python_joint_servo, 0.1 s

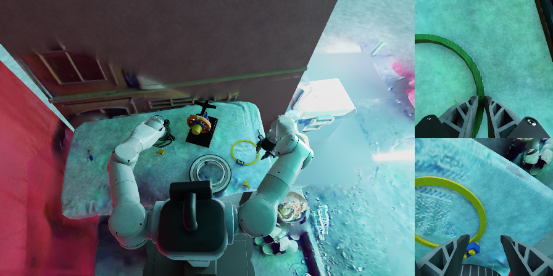R joints 10 -51 -71 -54 -134 41 -52, 424 -357 77, -14 30 -94, -90 -43 0, 42. L joints 12 -71 30 -42 -97 38 -9, 596 162 21, 30 -17 -94, -50 -87 0, 8. Camera -169 -33 1320, 50 -3 -86, -5 -100 0
right.servo_j([0.168, -0.884, -1.231, -0.941, -2.342, 0.719, -0.912])
right.gripper.move(0.042)
left.servo_j([0.210, -1.236, 0.524, -0.727, -1.693, 0.658, -0.162])
left.gripper.move(0.008)

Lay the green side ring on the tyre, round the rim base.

right.gripper.move(0.041)
left.servo_j([0.207, -1.232, 0.522, -0.730, -1.695, 0.661, -0.161])
left.gripper.move(0.000)
